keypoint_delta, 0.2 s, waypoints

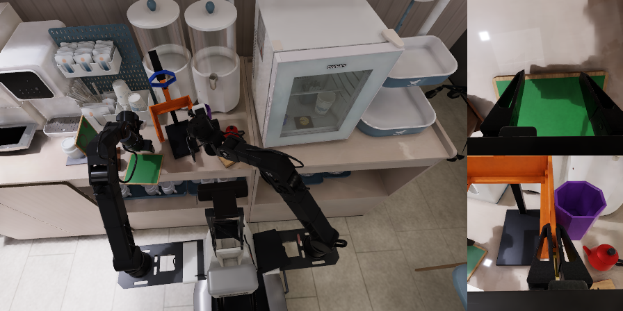R -138 708 574, -35 37 86, 93 0 37, 6. L -389 888 564, 5 96 28, 99 -2 -10, 59. Camera 917, -1 86 52, 100 2 0

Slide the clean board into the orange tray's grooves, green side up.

R500501500506498502495498498 L475490472498497495537499509
